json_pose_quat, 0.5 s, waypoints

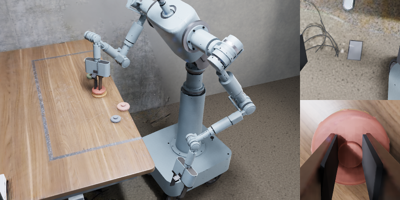R 520 -235 57, 10 8 -99, 60 -80 0, 22. L 352 409 -324, 32 1 -95, -1 -100 -1, 88. Base. Camera 1067 1320 1154, -41 -69 -59, -86 51 0
{"right": {"position": [0.520, -0.235, 0.057], "rotation": [0.019, -0.947, -0.316, -0.061], "gripper": 0.022}, "left": {"position": [0.352, 0.409, -0.324], "rotation": [0.006, -0.987, 0.007, -0.160], "gripper": 0.088}, "base": [0.000, 0.000, 0.000]}

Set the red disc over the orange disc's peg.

{"right": {"position": [0.520, -0.236, 0.050], "rotation": [0.020, -0.946, -0.317, -0.061], "gripper": 0.038}, "left": {"rotation": [0.006, -0.987, 0.008, -0.161]}}
